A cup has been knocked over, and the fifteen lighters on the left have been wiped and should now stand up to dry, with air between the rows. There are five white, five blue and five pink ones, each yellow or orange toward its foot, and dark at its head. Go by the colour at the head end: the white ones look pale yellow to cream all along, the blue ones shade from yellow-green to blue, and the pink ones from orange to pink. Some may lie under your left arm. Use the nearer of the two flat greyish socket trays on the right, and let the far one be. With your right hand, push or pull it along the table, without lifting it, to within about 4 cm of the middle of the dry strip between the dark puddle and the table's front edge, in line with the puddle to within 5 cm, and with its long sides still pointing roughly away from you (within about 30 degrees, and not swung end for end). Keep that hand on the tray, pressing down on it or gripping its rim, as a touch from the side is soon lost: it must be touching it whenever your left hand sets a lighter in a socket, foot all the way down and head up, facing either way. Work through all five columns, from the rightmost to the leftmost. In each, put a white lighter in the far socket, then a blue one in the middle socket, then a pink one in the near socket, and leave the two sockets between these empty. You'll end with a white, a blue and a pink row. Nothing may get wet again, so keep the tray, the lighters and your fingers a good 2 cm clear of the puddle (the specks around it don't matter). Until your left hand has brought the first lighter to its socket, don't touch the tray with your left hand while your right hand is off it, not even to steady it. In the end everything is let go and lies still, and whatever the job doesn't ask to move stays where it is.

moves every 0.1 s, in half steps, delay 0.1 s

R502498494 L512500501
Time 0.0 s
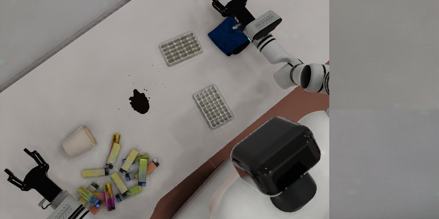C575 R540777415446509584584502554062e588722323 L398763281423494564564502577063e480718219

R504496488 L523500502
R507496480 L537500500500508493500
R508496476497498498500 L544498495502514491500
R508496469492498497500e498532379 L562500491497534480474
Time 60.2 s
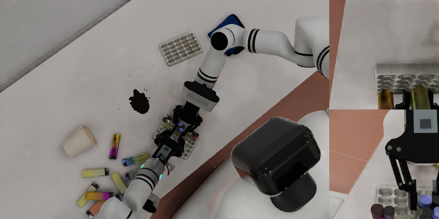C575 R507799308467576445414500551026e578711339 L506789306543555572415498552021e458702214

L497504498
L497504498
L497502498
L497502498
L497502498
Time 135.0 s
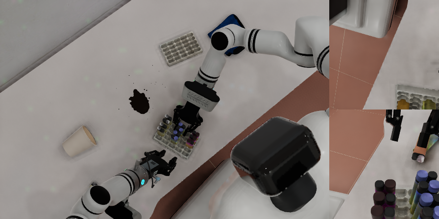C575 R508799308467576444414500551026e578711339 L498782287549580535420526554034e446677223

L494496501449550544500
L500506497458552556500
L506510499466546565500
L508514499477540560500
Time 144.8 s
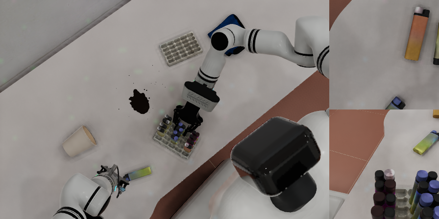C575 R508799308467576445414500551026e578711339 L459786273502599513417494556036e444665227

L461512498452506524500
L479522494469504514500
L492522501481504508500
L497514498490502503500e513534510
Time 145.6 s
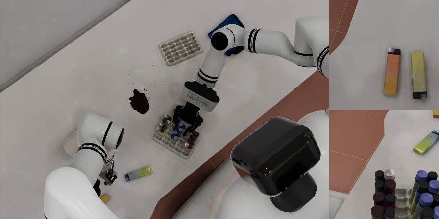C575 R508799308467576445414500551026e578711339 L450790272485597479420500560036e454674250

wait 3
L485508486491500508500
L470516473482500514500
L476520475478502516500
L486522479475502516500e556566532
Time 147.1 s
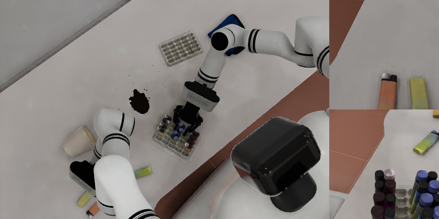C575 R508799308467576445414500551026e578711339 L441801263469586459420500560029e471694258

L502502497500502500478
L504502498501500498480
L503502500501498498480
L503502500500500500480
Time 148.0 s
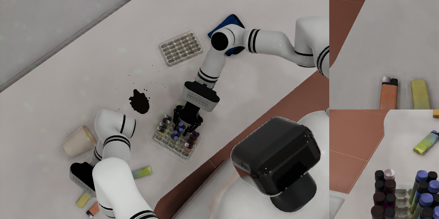C575 R508799308467576445414500551026e578711339 L440801263468585458420499560022e471695257

hold
L504486501
L508470503
L502452507503498500490
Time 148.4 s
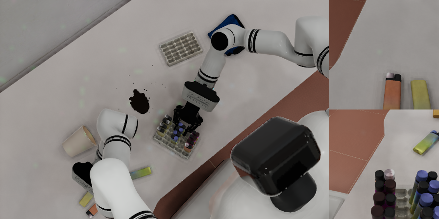C575 R508799308467576445414500551026e578711339 L443800263469586459420500561022e469694256

L506444515506498502490
L510448520519500502490e442470457
L515456524530500500490e434472435
L511462516538500496490
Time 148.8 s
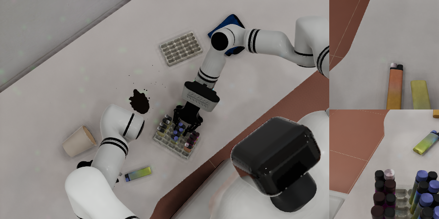C575 R508799308467576445414500551026e578711339 L449791268471590469420495560022e460687250

L519464522548502493490
L527464530560502487490
L538466536567504480490
L547470540568504473490
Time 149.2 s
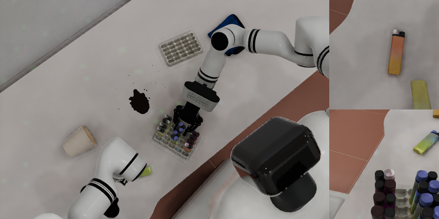C575 R508799308467576445414500551026e578711339 L459784276481598508420480557022e448682229

L556476542565506466490
L561484546562508457490
L563492542557506450490
L552498544550502447490
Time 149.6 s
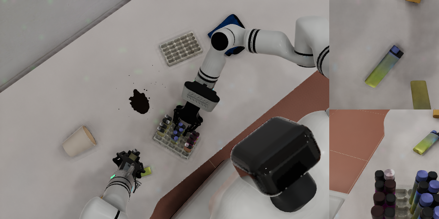C575 R508799308467576445414500551026e578711339 L475779287512584553417479552022e448682202

L551502548541502446490
L534496565536502459490
L548500559527508470490
L545520536513506482490
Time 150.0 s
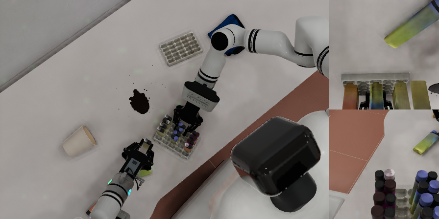C575 R508799308467576445414500551026e578711339 L485780296537558573412497547022e448685209

L534530525505504494490
L518516516
L506506505
L496504499e505504494
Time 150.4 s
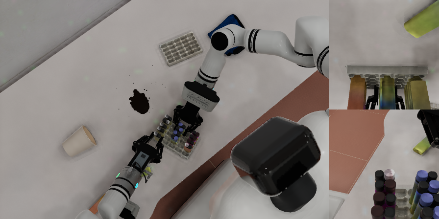C575 R508799308467576445414500551026e578711339 L490784301542552575413501549022e452694213

L494504498e503504492
L496508495
L497504498
hold
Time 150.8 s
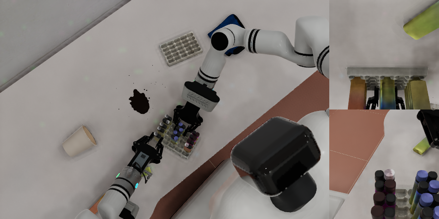C575 R508799308467576445414500551026e578711339 L490784301542552574413500549022e452694212

hold
hold
hold
hold
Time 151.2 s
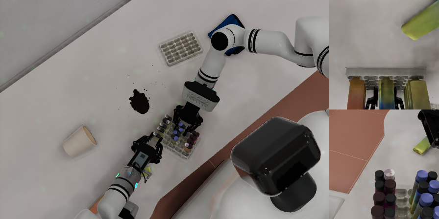C575 R508799308467576445414500551026e578711339 L490784301542552574413500549022e452694212

R499502502 L503502502500502503490
R499504502 L506504505
R500504500 L508504506
L507506508
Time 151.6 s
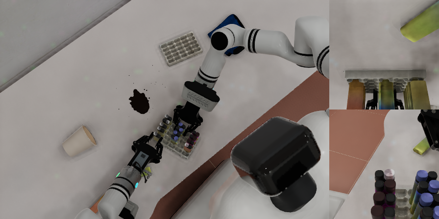C575 R508799308467576444414500551026e578711339 L490785301542553574413499550022e453695212

L504506505e511516488
L506504502e513516482
L505510494
L502508497
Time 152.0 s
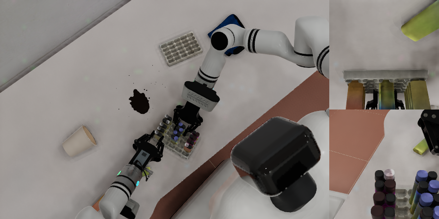C575 R508799308467576444414500551026e578711339 L491786302542553574413499550022e454697211

L502506501
L502508501
L502510501e512514491
L502510501e514516488
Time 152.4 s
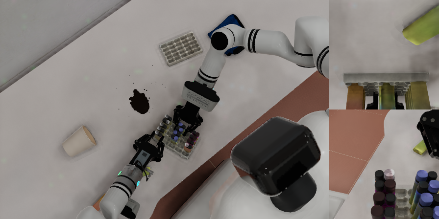C575 R508799308467576444414500551026e578711339 L491787303542552574413499550022e455698211

L503512500
L503510500
L502502501
R500502500 L502498501
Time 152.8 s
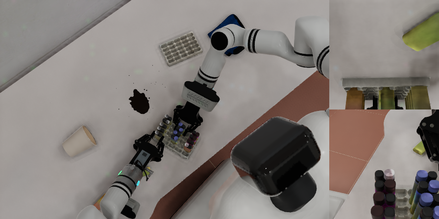C575 R508799308467576444414500551026e578711339 L491789303542553574413499550022e457701210

hold
Le503504492
Le503504492
hold
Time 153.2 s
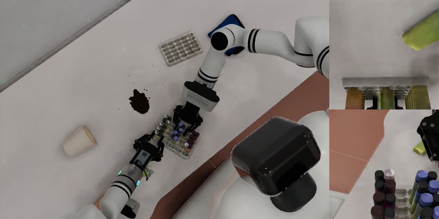C575 R508799308467576444414500551026e578711339 L491789303542553574413499550022e457701210

hold
hold
hold
L500500500500500500514
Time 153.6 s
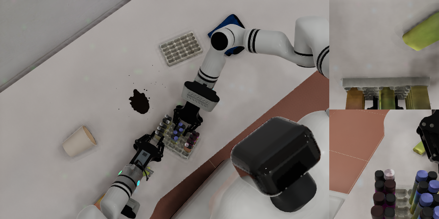C575 R508799308467576444414500551026e578711339 L491789303542553574414498550022e458701210

R500504503 L500500500500500500510
R500504503 L500500500500500500508
L501500498
L487482480
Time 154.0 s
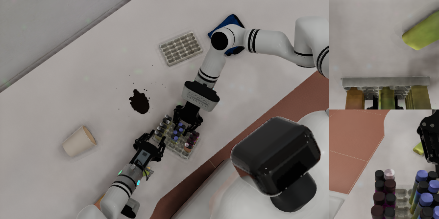C575 R508799308467576444414500551026e578711339 L491789303542553574414498550031e457700209

L473466462
L454472451504514525500e478458453
L451476448511530546500e478454459
L456488455514542558500
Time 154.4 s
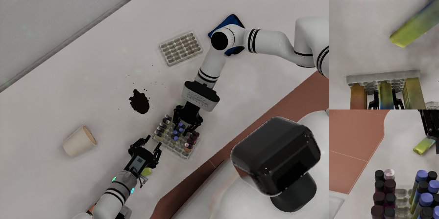C575 R508799308467576444414500551026e578711339 L487782296542555572419488557031e454695203

L462494464514548561500
R500502500 L468494476516552559500
R500500500 L468496479516552559500
L472496481515554556500
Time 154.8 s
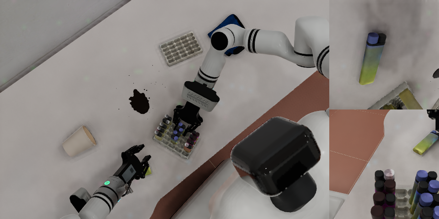C575 R508799308467576444414500551026e578711339 L481781289541565564458451576031e450686201

L472496481516556555500
L472500481515560554500
L474500481513560552500
L475498484516562549506
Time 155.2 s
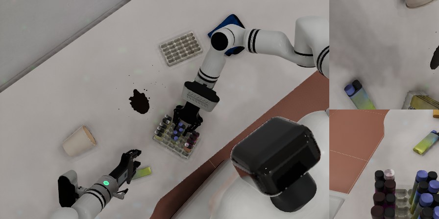C575 R508799308467576445414500551026e578711339 L476781285539574555515436575031e447680203

L473502482514564548506
L473504482514564545500
L476502485513568542500
L475504484512568541500
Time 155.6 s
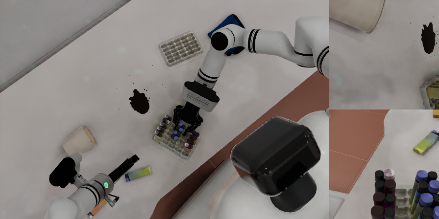C575 R508799308467576445414500551026e578711339 L472782282537581545567443547036e445675207

L474504485510568540500
L478506483510570537500
L478506486511572536500
L478506489509572532500
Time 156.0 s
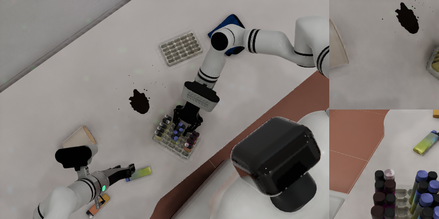C575 R508799308467576445414500551026e578711339 L468783278533588534594465499036e444673212

L483506490508574529500
L485508494508574526500e502510521
L487508490506574525500e503512522
L488512489506574522500
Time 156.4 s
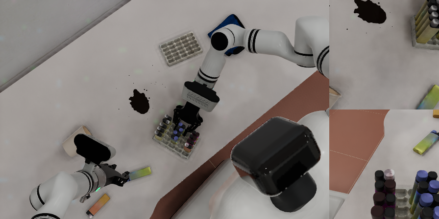C575 R508799308467576445414500551026e578711339 L464784276529593522583487446036e444673217

L487512490506574519500
L489512494505562514500
L492512494502552511500
L492514497501538508500
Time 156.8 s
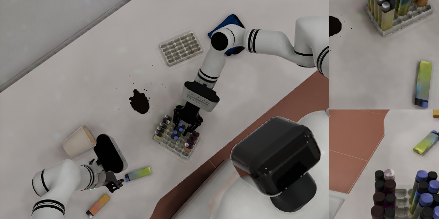C575 R508799308467576445414500551026e578711339 L462787273526596512547498412036e444675222

L494516498501528506500
L497512498500512503500
L500504500
hold
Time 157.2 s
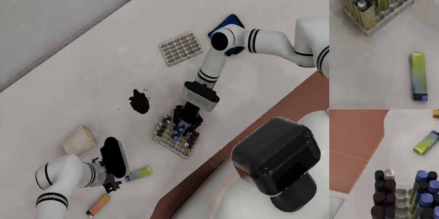C575 R508799308467576445414500551026e578711339 L461789273524597509532500405036e445677225

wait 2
L517510500503502490500
L539518502506502479500
L544522498506498472500
L540522500508498469500
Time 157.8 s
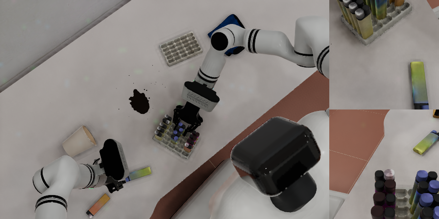C575 R508799308467576445414500551026e578711339 L465791274533594511530501405036e446681224

L533524500506496475500
L533522500504498478500
L528526503502500487500
L526532505
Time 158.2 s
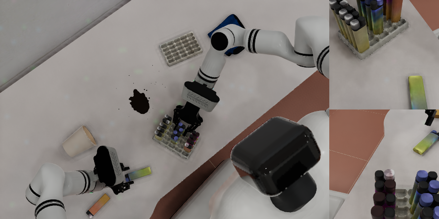C575 R508799308467576445414500551026e578711339 L470796274548587516531500405036e451691225

L521524506
L510518503
L504510501500500500464
L502504501500500500464
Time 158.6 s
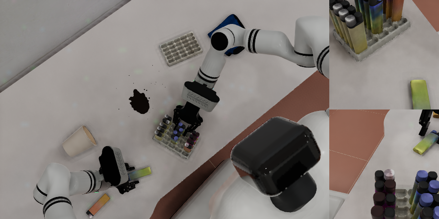C575 R508799308467576445414500551026e578711339 L473801274549586516531500405029e454694228

L500502500500500500478
L500502500500500500480
L500502500500500500480
L500502500500500500480
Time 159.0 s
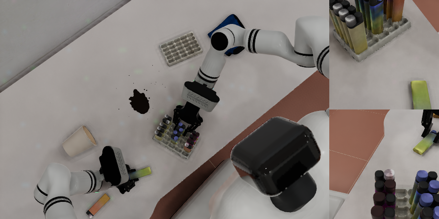C575 R508799308467576445414500551026e578711339 L473801275549586516531500405022e454695228

L500486500
L502472501
L502452504496488499490
L506440505492474497490
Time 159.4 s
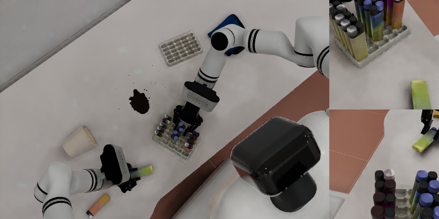C575 R508799308467576445414500551026e578711339 L475797275550585516533498406022e452692226

L507448508484454491490
L505462506476434485490
L508472509476430482490
L508478506476430479490
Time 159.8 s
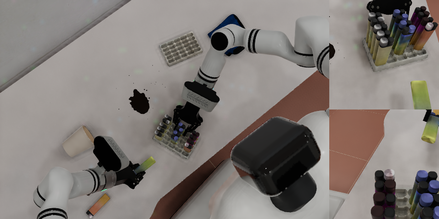C575 R508799308467576445414500551026e578711339 L479787277550583524566481427022e448685218

L508482506475430476490
L510484507475430474490e492476477
L511484508473430472490e494478481
L508482513474430471490
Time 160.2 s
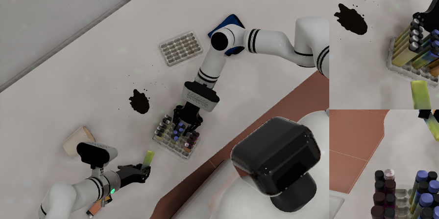C575 R508799308467576445414500551026e578711339 L482784279550579534586455477022e446682212

L512486511474432468490
L514490508474432465490
L513488512476434465490
L513490510474436461490
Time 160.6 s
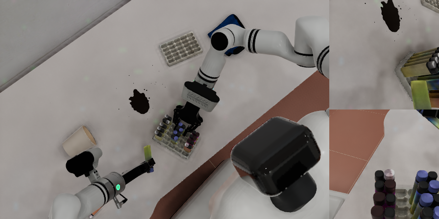C575 R508799308467576445414500551026e578711339 L485781282549575545570435530022e446681207

L514492511474436458490
L516494512474436458490
L517496510475438456490
L515496514476440455490
